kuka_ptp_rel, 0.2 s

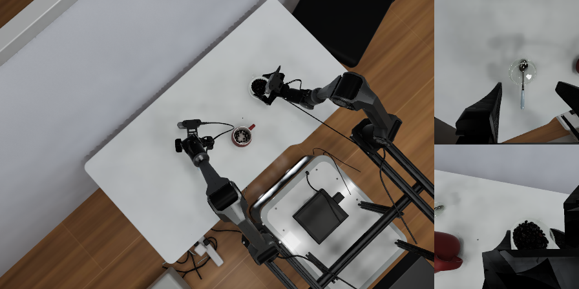R joints 23 139 -49 1 -44 1, 448 -155 81, 74 27 -62, 35 -94 0, 88. L joints -8 137 -94 0 48 28, 456 231 100, 3 -1 -100, -62 -79 -1, 100. Camera 314 236 1364, 6 -6 -100, -68 -73 0

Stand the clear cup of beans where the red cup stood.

R: PTP_REL {A1 -0.05, A2 0.72, A3 -0.28, A4 -0.05, A5 -0.49, A6 0.00}
R: GRIP(48.2)
L: PTP_REL {A1 -0.02, A2 0.77, A3 -0.52, A4 -0.03, A5 -0.03, A6 0.01}
